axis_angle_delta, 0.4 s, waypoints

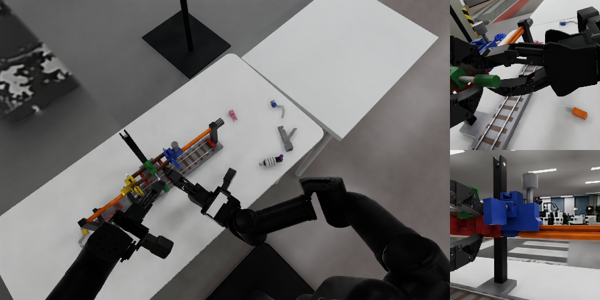R 597 -54 149, 98 21 0, -1 2 -100, 27. L 559 -8 183, 36 -69 -63, 6 69 -72, 16. Camera 242 6 1053, 28 -27 -92, -69 -72 0

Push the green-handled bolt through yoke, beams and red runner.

right position: -0.1 0.1 -0.1; rotation: -0.11 0.68 0.73 0.5; gripper: 0.0
left position: 0.6 -0.3 0.2; rotation: 0.15 0.76 0.63 4.2; gripper: 0.0
